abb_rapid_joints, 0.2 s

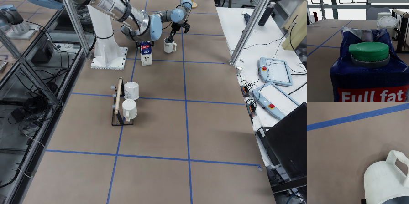R joints 32 -9 34 -81 129 75, 480 155 89, -31 5 -95, -21 -98 1, 7. L joints -14 -119 -80 -180 -92 -8, 295 -28 100, 17 -87 -46, -98 -19 0, 77. Camera 413 -1071 916, -3 57 -82, 100 6 0
T_ROB_R: MoveAbsJ [32.1,-8.8,34.4,-81.5,128.7,74.9], vmax, fine, tool0;
T_ROB_R: g_MoveTo 6.8;
T_ROB_L: MoveAbsJ [-13.9,-119.0,-79.5,-179.7,-92.0,-8.3], vmax, fine, tool0;
T_ROB_L: g_MoveTo 76.7;

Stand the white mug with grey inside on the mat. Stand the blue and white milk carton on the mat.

T_ROB_R: MoveAbsJ [32.1,-8.8,34.5,-81.5,128.7,74.9], vmax, fine, tool0;
T_ROB_R: g_MoveTo 44.0;
T_ROB_L: g_MoveTo 76.2;
